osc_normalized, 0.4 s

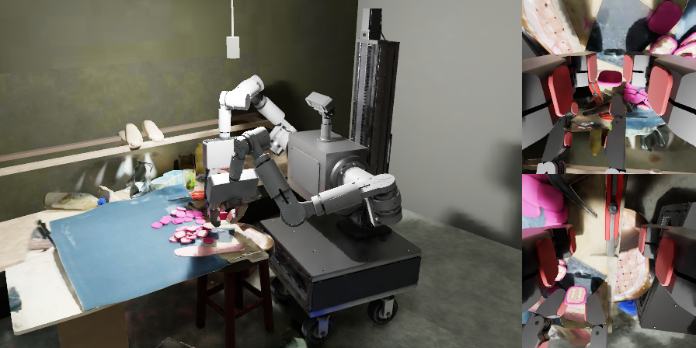R 458 -166 64, 3 1 -100, -99 -13 -4, 106. L 502 -29 60, -3 -55 -84, 100 -5 0, 47. Base. Camera 1003 1545 855, -36 -87 -34, -92 39 0

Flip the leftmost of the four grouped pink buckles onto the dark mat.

[0.000, 0.000, 0.000, 0.000, 0.000, 0.000, -1.00, 0.001, -0.002, -0.017, -0.001, -0.002, -0.005, 0.12, 0.000, 0.000, 0.000]
